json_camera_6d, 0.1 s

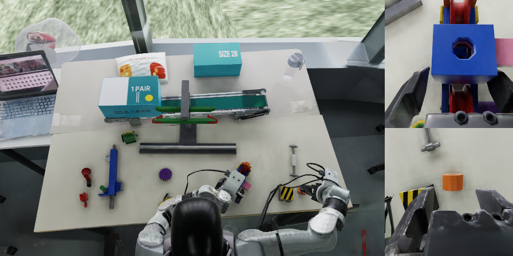R 423 236 1005, -13 13 98, 91 41 7, 51. L 158 218 1039, 36 -13 92, 82 51 -25, 66. Camera 1063, -2 -45 -90
{"right": {"position": [0.423, 0.236, 1.005], "rotation": [0.393, -0.904, 0.170, 0.910, 0.409, 0.071], "gripper": 0.051}, "left": {"position": [0.158, 0.218, 1.039], "rotation": [0.441, -0.848, -0.294, 0.821, 0.514, -0.251], "gripper": 0.066}}

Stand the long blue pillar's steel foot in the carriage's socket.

{"right": {"position": [0.423, 0.236, 1.005], "rotation": [0.393, -0.904, 0.170, 0.910, 0.409, 0.072], "gripper": 0.052}, "left": {"position": [0.157, 0.215, 1.025], "rotation": [0.422, -0.849, -0.319, 0.821, 0.507, -0.264], "gripper": 0.067}}
